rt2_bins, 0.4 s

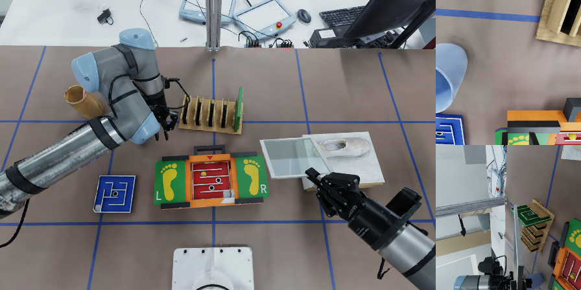R 298 -229 337, 75 53 -39, -45 -2 -89, 6. L 479 168 141, -45 -3 -89, 5 -100 1, 28. Camera 191 -3 820, 35 -2 -94, -2 -100 2

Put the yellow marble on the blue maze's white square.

0 128 128 128 128 128 128 255 88 67 120 128 145 128 173
